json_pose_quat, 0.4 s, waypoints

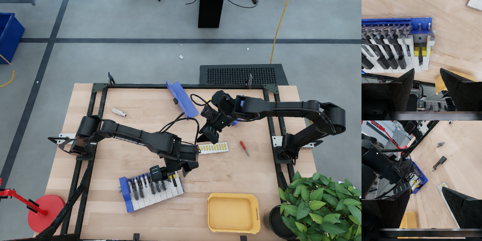R 24 -64 174, -32 71 -62, 75 -21 -63, 66. L -131 29 98, -38 -13 -92, 34 -94 0, 55. Camera -293 -2 1013, 42 2 -91, 1 -100 -2
{"right": {"position": [0.024, -0.064, 0.174], "rotation": [0.432, -0.775, -0.458, -0.048], "gripper": 0.066}, "left": {"position": [-0.131, 0.029, 0.098], "rotation": [0.034, 0.965, 0.168, -0.201], "gripper": 0.055}}

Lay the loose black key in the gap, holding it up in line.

{"right": {"position": [0.057, -0.012, 0.119], "rotation": [0.430, -0.644, -0.604, -0.191], "gripper": 0.067}, "left": {"position": [-0.131, 0.030, 0.098], "rotation": [0.033, 0.965, 0.168, -0.201]}}
